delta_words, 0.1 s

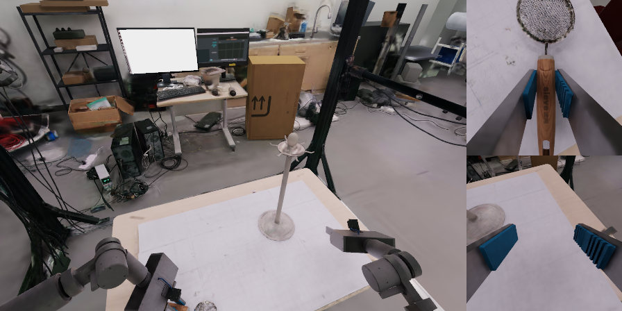R 381 675 457, 0 68 73, 100 3 -3, 74. L -150 736 242, 40 91 -7, -16 -1 -99, 22. Base. Camera 773, 1 61 80, 100 -1 0

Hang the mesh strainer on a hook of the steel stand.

R right 0 tipaway 0 L up 12 tipaway 0 close 22 B500500500
